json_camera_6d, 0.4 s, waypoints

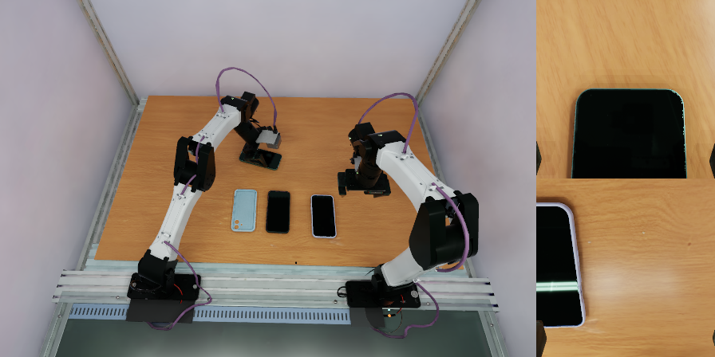R 267 46 918, 4 51 86, 100 1 -5, 92. L 1 -86 1106, 56 57 60, -31 82 -48, 92. Camera 928, 0 -53 -85
{"right": {"position": [0.267, 0.046, 0.918], "rotation": [0.036, -0.862, 0.505, 0.999, 0.011, -0.053], "gripper": 0.092}, "left": {"position": [0.001, -0.086, 1.106], "rotation": [0.765, -0.082, -0.639, -0.313, 0.820, -0.480], "gripper": 0.092}}

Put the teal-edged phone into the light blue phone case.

{"right": {"position": [0.268, 0.046, 0.917], "rotation": [0.043, -0.867, 0.497, 0.998, 0.019, -0.054], "gripper": 0.092}, "left": {"position": [0.003, -0.076, 1.120], "rotation": [0.776, -0.084, -0.625, -0.314, 0.808, -0.498], "gripper": 0.092}}
